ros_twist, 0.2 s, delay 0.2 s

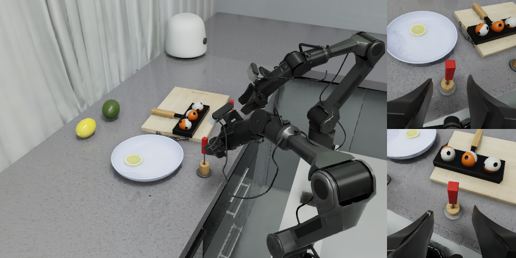R 244 -138 112, 65 28 -71, 39 -92 -1, 49. L 255 119 120, 68 -28 -68, -37 -93 2, 48. Camera -17 925 747, 32 -77 -56, -92 -38 0

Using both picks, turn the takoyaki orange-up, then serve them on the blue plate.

right_twist: {linear: {x: 0.002, y: -0.001, z: -0.005}, angular: {x: -0.01, y: 0.02, z: 0.00}}
right_gripper: {position: 0.048}
left_twist: {linear: {x: -0.001, y: 0.000, z: -0.002}, angular: {x: 0.00, y: 0.00, z: 0.00}}
left_gripper: {position: 0.048}
